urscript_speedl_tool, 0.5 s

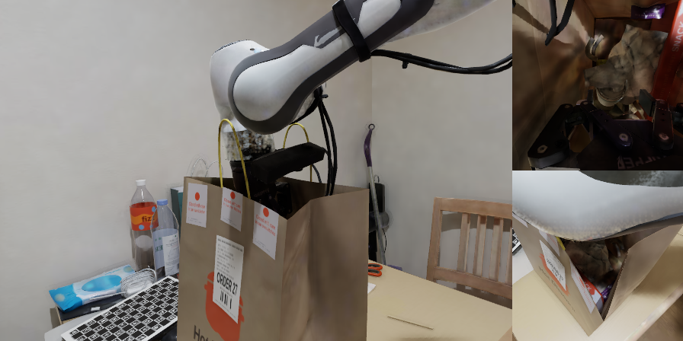R 9 226 598, 12 99 10, -73 16 -66, 70. Camera 491, -1 15 99, 100 4 0

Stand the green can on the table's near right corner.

speedl(in_tool([0.001, 0.000, 0.001, 0.00, 0.00, 0.00]), a=5)
rq_move(53)
